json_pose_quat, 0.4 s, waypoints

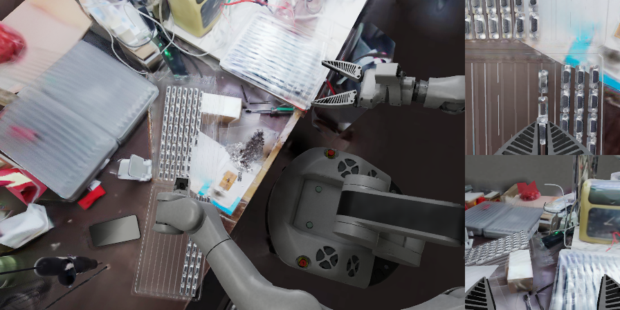R 339 -251 227, 93 1 -36, 0 -100 -4, 118. L 613 206 56, 6 -2 -100, -98 -18 -6, 7. Camera 448 220 1153, 7 -21 -97, -96 -29 0
{"right": {"position": [0.339, -0.251, 0.227], "rotation": [0.015, -0.825, 0.010, -0.565], "gripper": 0.118}, "left": {"position": [0.613, 0.206, 0.056], "rotation": [0.013, -0.769, 0.639, -0.029], "gripper": 0.007}}

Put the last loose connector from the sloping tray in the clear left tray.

{"left": {"position": [0.611, 0.220, 0.040], "rotation": [0.014, -0.767, 0.641, -0.029], "gripper": 0.000}}
